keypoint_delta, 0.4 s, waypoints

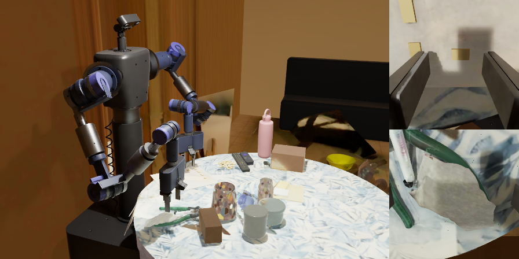R -85 780 1305, -1 100 1, -36 1 -93, 90. L -30 845 1786, 1 100 0, -91 1 -41, 40. Camera 878, 0 34 94, 100 0 0

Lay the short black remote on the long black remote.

R500500500501499500501499500 L501486500477499492519500510
